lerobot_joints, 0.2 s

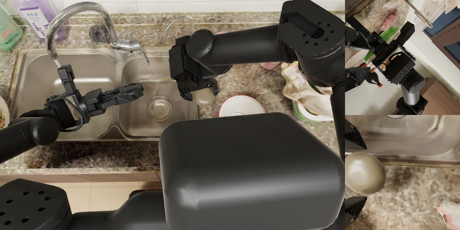R joints 88 -173 -55 -76 -172 20 -73, 416 -63 12, 1 -36 -93, 6 -93 36, 81. L joints -49 71 -94 -98 99 -12 -60, 367 152 167, 23 -97 13, -72 -8 69, 33. Camera 57 59 828, 33 -1 -94, -2 -100 0
{"right_j1.pos": 88.4, "right_j2.pos": -173.4, "right_j3.pos": -55.5, "right_j4.pos": -76.1, "right_j5.pos": -172.1, "right_j6.pos": 20.1, "right_j7.pos": -72.9, "right_grip.pos": 75, "left_j1.pos": -48.5, "left_j2.pos": 71.2, "left_j3.pos": -93.7, "left_j4.pos": -98.2, "left_j5.pos": 99.1, "left_j6.pos": -12.0, "left_j7.pos": -60.5, "left_grip.pos": 30}

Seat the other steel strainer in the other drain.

{"right_j1.pos": 92.4, "right_j2.pos": -174.6, "right_j3.pos": -58.4, "right_j4.pos": -72.6, "right_j5.pos": -171.6, "right_j6.pos": 17.3, "right_j7.pos": -77.2, "right_grip.pos": 76, "left_j1.pos": -48.5, "left_j2.pos": 71.2, "left_j3.pos": -93.7, "left_j4.pos": -98.2, "left_j5.pos": 99.1, "left_j6.pos": -12.0, "left_j7.pos": -60.5, "left_grip.pos": 31}
